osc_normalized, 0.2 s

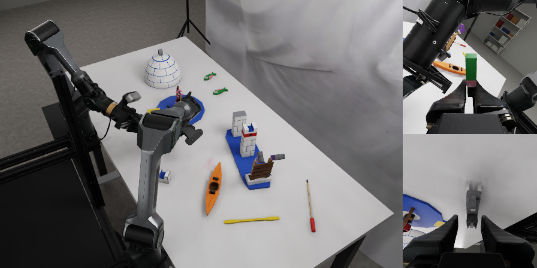R 260 81 84, -15 49 -86, -94 -34 -3, 35. L 161 28 189, 48 -84 -25, -68 -54 50, 10. Camera -127 -825 1009, 36 63 -69, 86 -50 0

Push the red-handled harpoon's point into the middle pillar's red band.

[0.087, -0.241, 0.206, 0.093, -0.130, 0.146, 0.51, 0.000, 0.000, 0.000, 0.000, 0.000, 0.000, 1.00]
